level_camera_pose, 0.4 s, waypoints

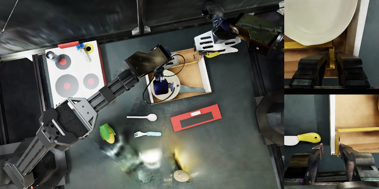R 233 697 211, -8 100 -1, -98 -8 -19, 29. L 46 746 171, -2 100 7, -98 -1 -19, 7. Camera 767, 0 100 7, 100 0 0
R558674303492600499402492481029 L511687293498600507402499481007

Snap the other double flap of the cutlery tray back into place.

R560677303493600498402493481027 L511687293498600507402499481000
